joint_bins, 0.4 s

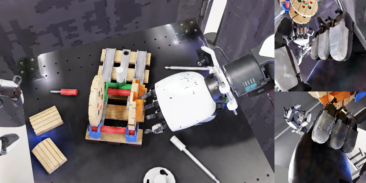R joints -22 -63 71 -99 50 -2, 407 -74 89, -22 10 -97, -3 -99 -10, 27, tips 33 96 71, 33 43 77, 25 75 6, 39 75 -6, 52 74 -22. L joints 35 -36 63 32 -32 15, 456 211 183, 0 -65 -76, 91 -32 27, 47, tips 22 -104 71, 21 -32 73, 23 -72 9, 39 -70 -3, 56 -67 -12. Camera 171 74 698, 47 -14 -87, -29 -96 0

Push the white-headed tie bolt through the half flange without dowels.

122 107 158 111 174 101 83 128 128 128 128 128 128 128 128 128 128 128 128 128 128 128 128 128 128 128 128 128 144 128 128 128 128 128 128 128 128 128 128 128 128 128 128 128
